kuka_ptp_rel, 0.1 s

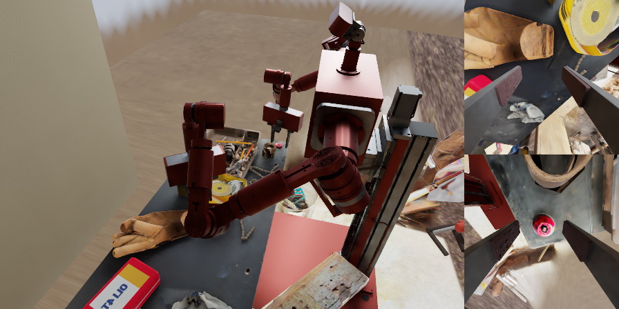R joints 146 -84 -134 -117 69 139 14, 195 -205 31, 1 0 -100, 95 -30 1, 63. L joints -144 -73 134 -117 -68 132 -23, 366 319 157, -1 0 -100, -82 -57 1, 59. Camera 86 934 865, 21 -75 -63, -96 -27 -1

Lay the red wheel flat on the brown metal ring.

R: PTP_REL {A1 0.48, A2 0.14, A3 -0.54, A4 -0.03, A5 0.76, A6 -0.61, A7 0.69}
R: GRIP(62.2)
L: GRIP(59.6)
